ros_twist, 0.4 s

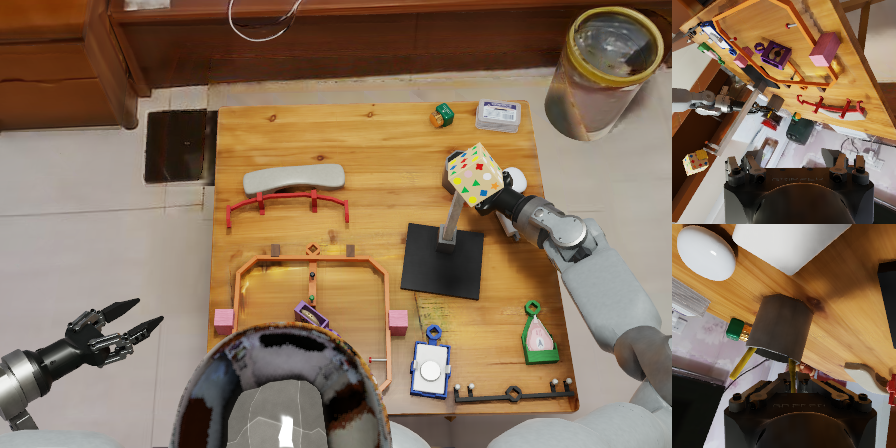R 654 -262 80, 70 61 -37, -71 64 -28, 7. L 307 260 244, 61 -73 -31, 57 67 -48, 71. Camera -64 -32 1318, 44 0 -90, 0 -100 0

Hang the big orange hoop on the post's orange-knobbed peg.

right_twist: {linear: {x: -0.002, y: -0.001, z: 0.075}, angular: {x: 0.00, y: 0.01, z: -0.01}}
right_gripper: {position: 0.000}
left_twist: {linear: {x: 0.030, y: -0.027, z: -0.029}, angular: {x: -0.09, y: 0.31, z: 0.17}}
left_gripper: {position: 0.030}
